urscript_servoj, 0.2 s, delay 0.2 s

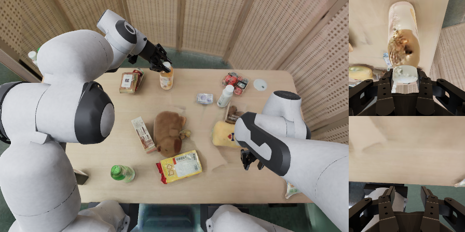R joints -18 -16 4 -162 -6 117 -59, 219 -327 144, -49 0 -87, 7 -100 -4, 45. L joints -8 37 2 -92 -53 115 -104, 659 29 165, -9 -70 -71, 99 -12 0, 36. Camera 122 -16 900, 36 1 -93, 3 -100 1
servoj([-0.3078, -0.2793, 0.0763, -2.8229, -0.1070, 2.0398, -1.0337]) # right
rq_move(120) # right
servoj([-0.1403, 0.6431, 0.0429, -1.6142, -0.9320, 2.0100, -1.8156]) # left
rq_move(146) # left

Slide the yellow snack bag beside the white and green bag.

servoj([-0.1046, -0.3772, 0.2284, -2.8508, 0.1068, 1.9884, -0.8168]) # right
servoj([-0.1491, 0.5989, 0.0553, -1.6554, -0.9333, 2.0076, -1.8124]) # left
rq_move(254) # left
